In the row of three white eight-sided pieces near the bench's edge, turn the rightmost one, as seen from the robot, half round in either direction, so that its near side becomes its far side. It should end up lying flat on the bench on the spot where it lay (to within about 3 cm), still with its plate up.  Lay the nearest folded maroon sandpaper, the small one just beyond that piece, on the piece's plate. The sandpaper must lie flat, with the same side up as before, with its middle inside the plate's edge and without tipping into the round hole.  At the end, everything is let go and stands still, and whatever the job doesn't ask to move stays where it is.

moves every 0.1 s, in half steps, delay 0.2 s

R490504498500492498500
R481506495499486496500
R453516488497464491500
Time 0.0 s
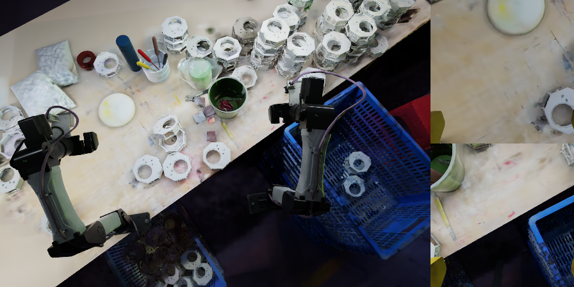C574 R562711340495590544599500513095 L385709313491588546599501516095

R430522480496446485500
R401532472495420479460
R386536465496406475460
R378540464497394471471
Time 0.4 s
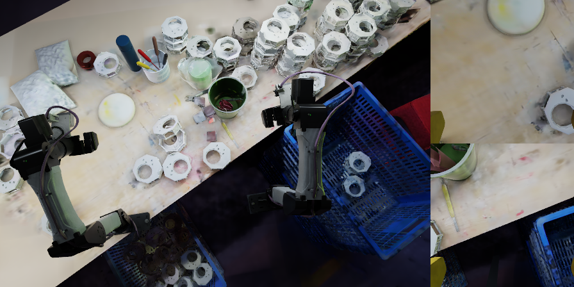C574 R554715339490591539595497531086 L385709313491588546599501516095

R378546464497390471492
R380554468497388469500
R381564470493388468500
R383574473493388468500
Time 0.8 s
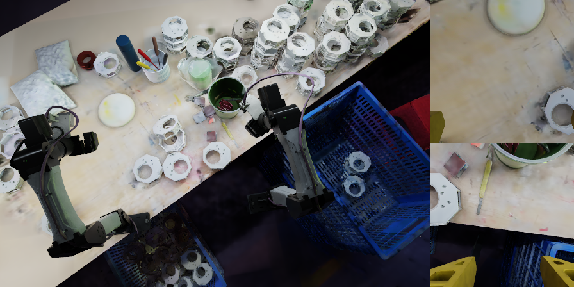C574 R533721333482594529564489576048 L385709313491588546599501516095

R385576471493388468500
R391584472495386469500
R395590471495384471500
R405596474495384471500
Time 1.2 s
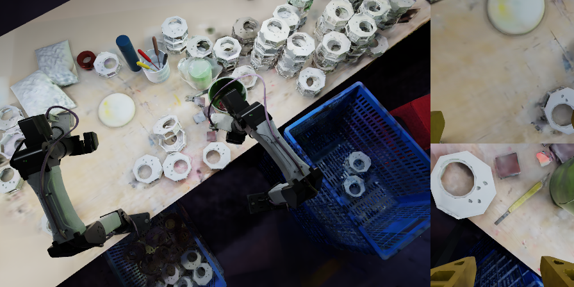C574 R512733328485598514510488599048 L385709313491588546599501516095

R410600477492384472500
R428594482494400477500
R441584488495414481500
R462556494500444490500
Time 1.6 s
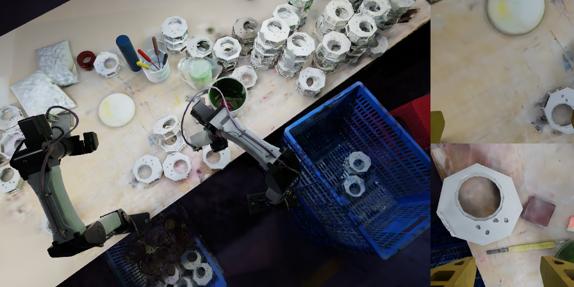C574 R496750323495600502453496588048 L385709313491588546599501516095

R474538496501466496500
R488518496500482498500
R499514494499490496500
R506512489497492493500
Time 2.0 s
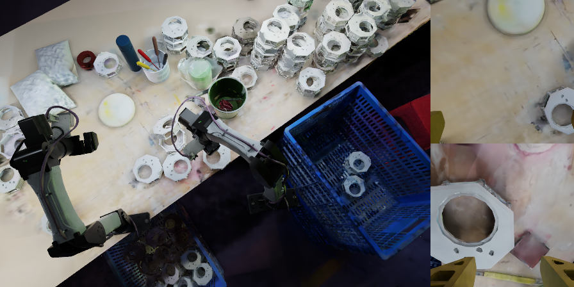C574 R489759323498600501431498573048 L385709313491588546599501516095

R508512487495494491500
R510512486493494491500
R510512486493496491500
R510510487493496493500
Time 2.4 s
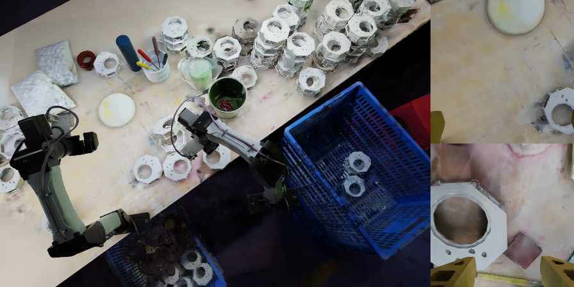C574 R488759324497600503430496571048 L385709313491588546599501516095

R510506489495498493500
R510502491
R507502493
R505500497
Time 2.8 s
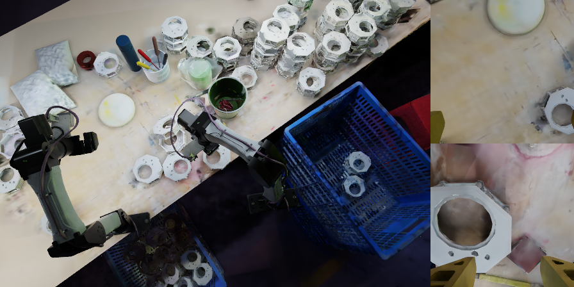C574 R489761322500600501429499570048 L385709313491588546599501516095

hold
hold
hold
hold
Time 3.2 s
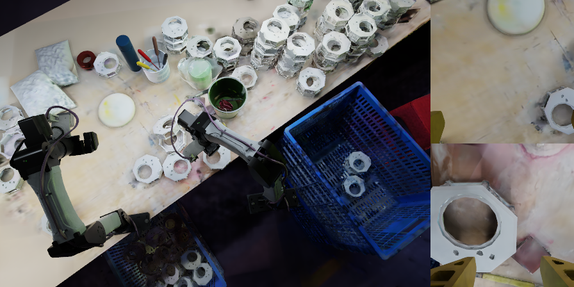C574 R490761322501600500429501570048 L385709313491588546599501516095

R498516500
R498530500
R496556501502502502500
R491574507503504505500
R484574512505504507500
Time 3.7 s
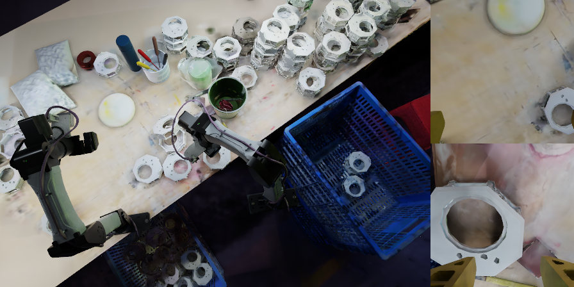C574 R491764321503600499429503570048 L385709313491588546599501516095

R479568515507504509500
R475544518509504510500
R482542513505504507500
R489532506
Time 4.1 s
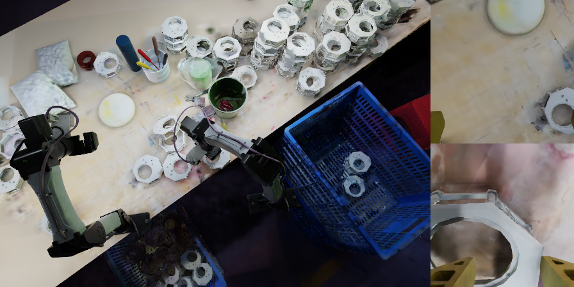C574 R491774321503600499429503570048 L385709313491588546599501516095

R487512508503504507500
R484498510505504509500
R487496508505504507500
R489496506503504507495
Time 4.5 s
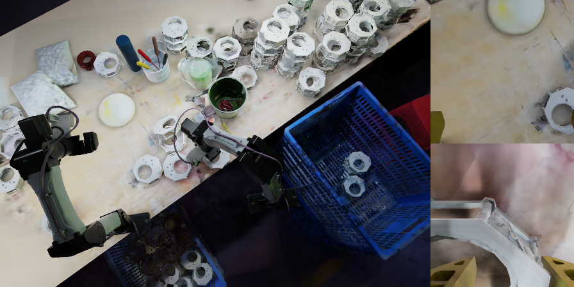C574 R491779321504600498429504570048 L385709313491588546599501516095

R489494506503504507495
R491494505503502505490
R493494503501502504490
R496494501501502504490
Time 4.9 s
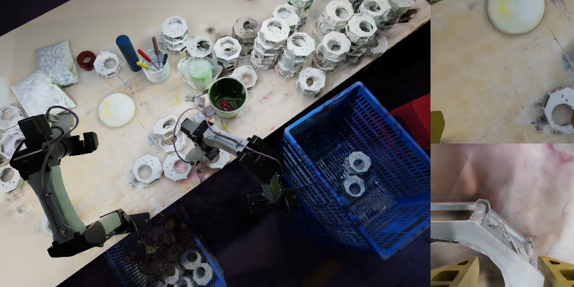C574 R490779321502600499429502570042 L385709313491588546599501516095

R496494501502500502490
R498496500500500502490
R498494500500500502490
R500494498500500500490
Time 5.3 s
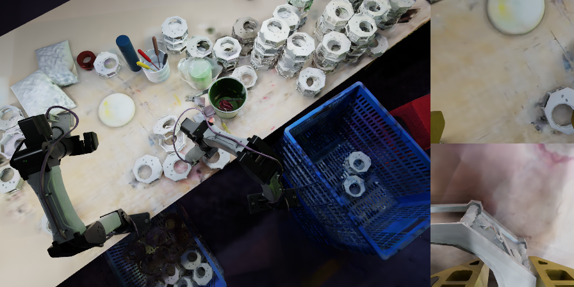C574 R490779322501600500430501571027 L385709313491588546599501516095

R500494498500500502495
R500494498500500502495
R500472498500500500495
R500452500500500500505
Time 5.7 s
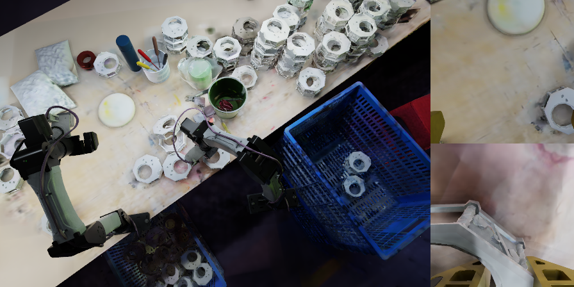C574 R490779322501600500430501571025 L385709313491588546599501516095

R500438500
R498430502
R502450498
R505472495
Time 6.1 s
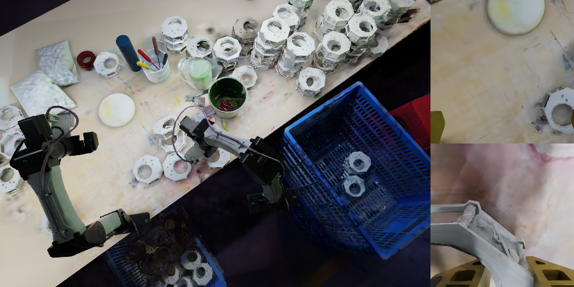C574 R489773322500600501430500571025 L385709313491588546599501516095

R507488495
R505494497
R500494500
R498494502
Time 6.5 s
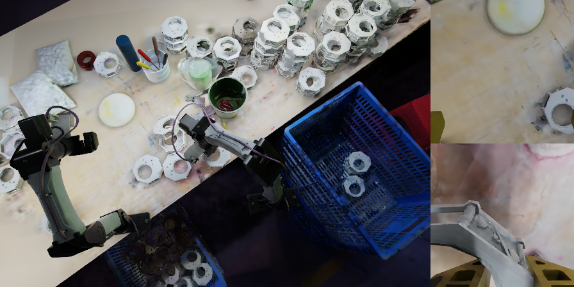C574 R490769322501600500430500571025 L385709313491588546599501516095

R498494502
R498496502
hold
hold
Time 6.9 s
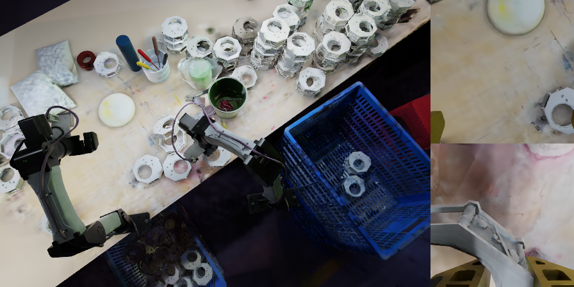C574 R489768322501600500430500571025 L385709313491588546599501516095

hold
hold
R501502504500510500500
R503502507500520500500
R512502514500550500500
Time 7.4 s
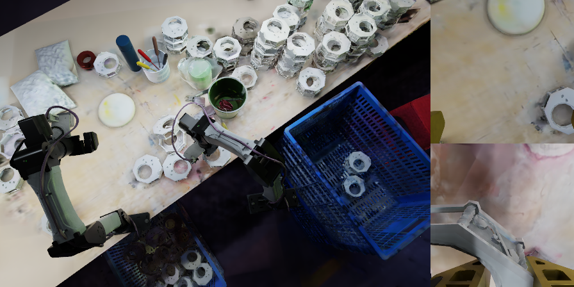C574 R490768322501600500430500571025 L385709313491588546599501516095

R518502523500574500500
R530502525500600500500
R540502527500618500500
R548502518500628500500
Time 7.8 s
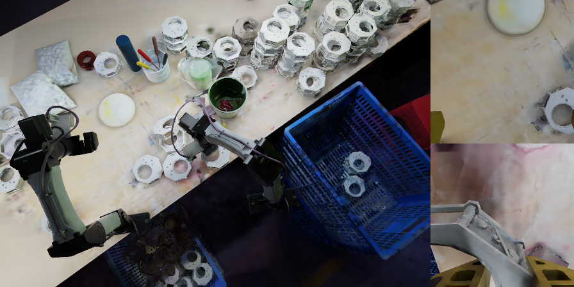C574 R490768323501600500447500585025 L385709313491588546599501516095

R552502506500634500500
R553500497502636502500
R550498494504636503500
R547500487504638503500
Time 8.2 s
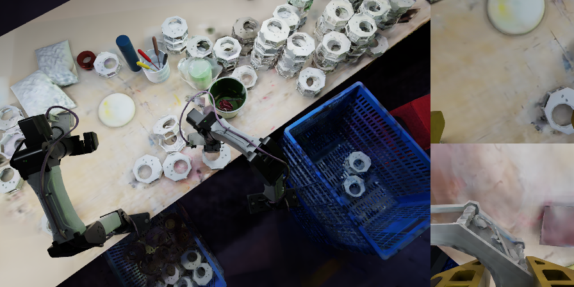C574 R497769325503600499503501600025 L385709313491588546599501516095

R543500485506638503500
R540504478506638503500
R537502474506640503500
R531502473506640503500
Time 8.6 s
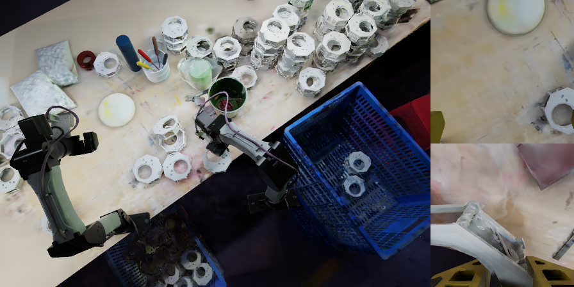C574 R505768321504600498563499578025 L385709313491588546599501516095

R527502472506640503500
R519504473506640503500
R515506472506640503500
R506514473506640503500
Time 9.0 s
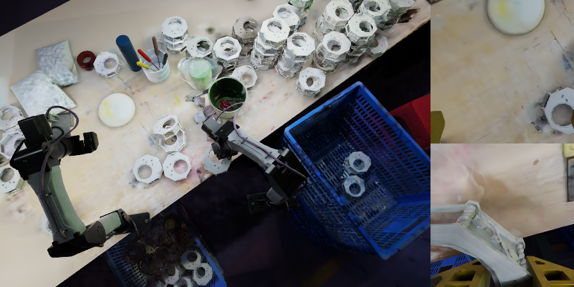C574 R510767315504600497597497523025 L385709313491588546599501516095

R501522472506640503500
R494540477506626501500
R487552482508610501500
R487552494508576503500
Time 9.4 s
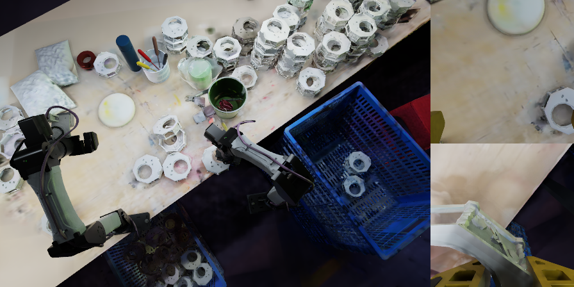C574 R512769309503600496591496460025 L385709313491588546599501516095

R489546504508548503500
R492536513508526503500
R496530512506514501500
R498524510504508501500
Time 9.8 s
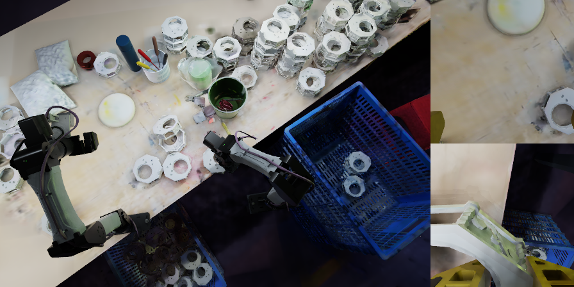C574 R511774306501600496571497430025 L385709313491588546599501516095

R501520506
R503520507
R505518505
R507518505503500496522
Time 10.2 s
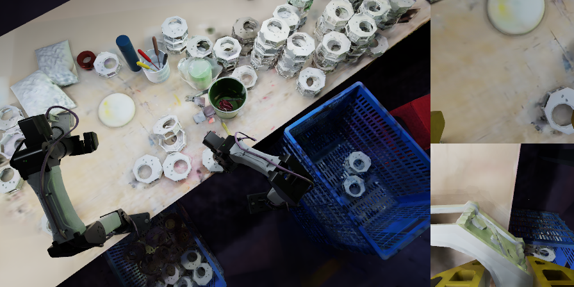C574 R510775307499600497568499427025 L385709313491588546599501516095

R507516505503500496522
R505510505503500496514
R505506505
R505502505
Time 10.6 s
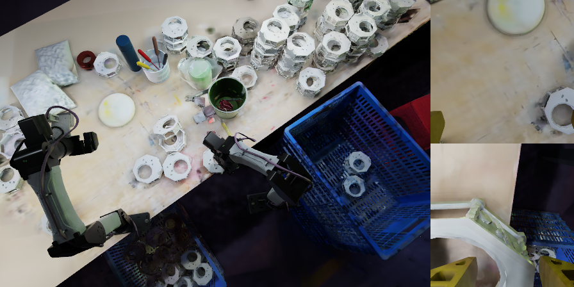C574 R510777307499600497568499427046 L385709313491588546599501516095

R506500503
R504500501
hold
hold
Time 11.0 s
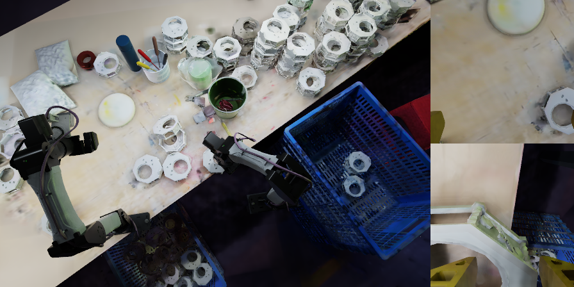C574 R510778307500600499568499427046 L385709313491588546599501516095

hold
R502486498
R502472498
R499434504507486497500
R492398513517470497500
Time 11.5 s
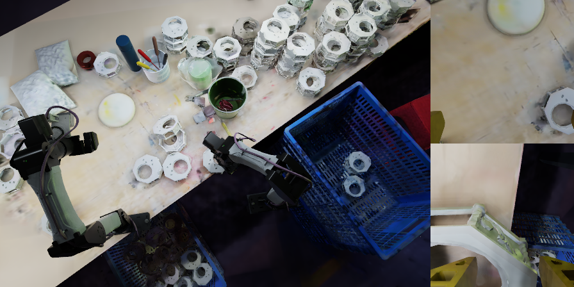C574 R511778307501600498568498427046 L385709313491588546599501516095

R472398550534444493513
R461420579543422487513
R454460606548410479507
R448486621551402474500
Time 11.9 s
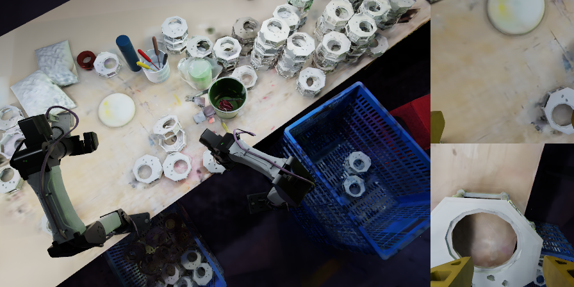C574 R508766312502600508578504437055 L385709313491588546599501516095

R438496630553400476500
R429490636556402481500
R434480617550420490500
R443474598541438495500
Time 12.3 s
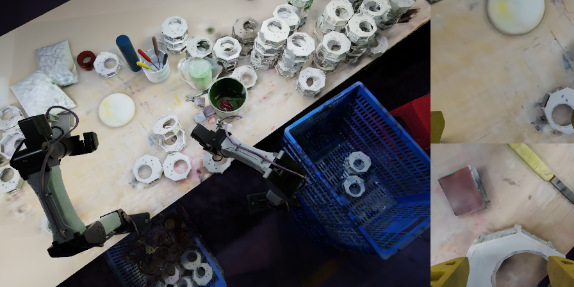C574 R502767326506596529598501478059 L385709313491588546599501516095

R457472566531460499500
R469478543520476501500
R477480529513486504500
R482482523509492506500
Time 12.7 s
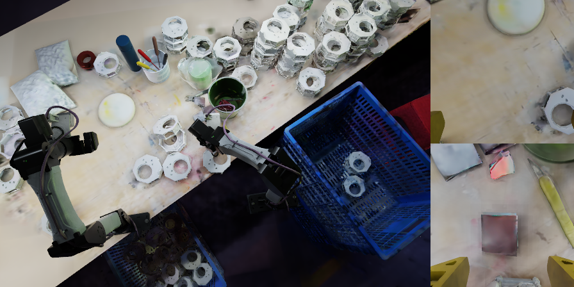C574 R496766337499590544600497507059 L385709313491588546599501516095

R485484520507494505500
R485484518507496505500
R485486516507498505500
R488488512505498505500
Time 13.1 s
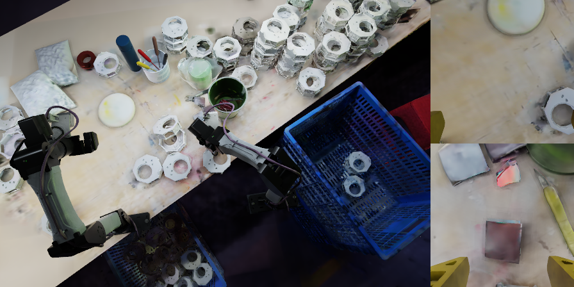C574 R495766338498589546599497511059 L385709313491588546599501516095

R490490509
R495494503
hold
hold
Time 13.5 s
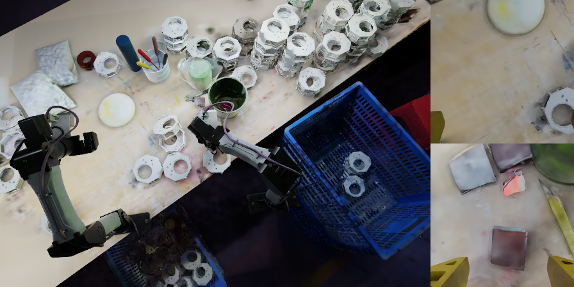C574 R494764340495587548599498512059 L385709313491588546599501516095

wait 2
R502512500
R504524503
R506550503
R510576502
R511586498
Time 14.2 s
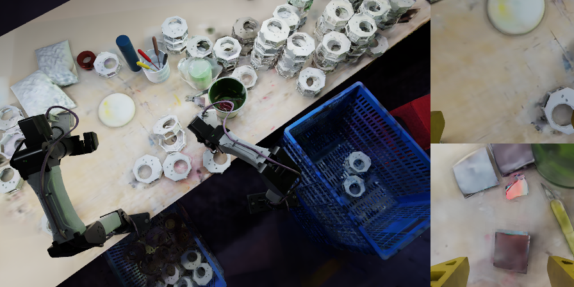C574 R493765341494587549599500512059 L385709313491588546599501516095

R505576497
R498556500
R496544499
R498536498
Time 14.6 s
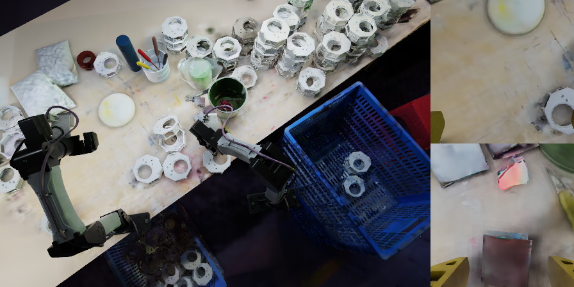C574 R495776341497588548599498511059 L385709313491588546599501516095

R503530496
R505522495
R505518493
R508518491
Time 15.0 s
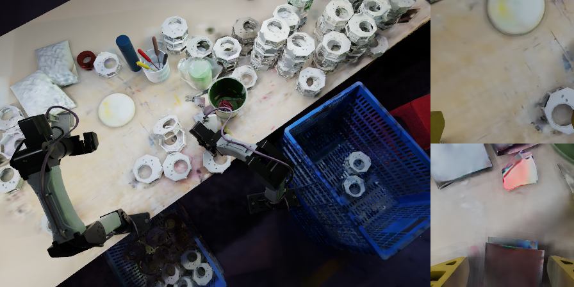C574 R493780342495587549599499512059 L385709313491588546599501516095

R510518489
R512518490496500497495
R512518488497500495495
R510516489496500497494
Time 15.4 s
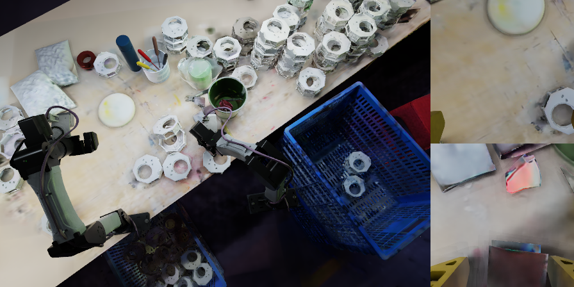C574 R493780342494586550599500512058 L385709313491588546599501516095

R505508495496500497494
R501504496498500500494
R498500498498500500494
R498500498500500500494
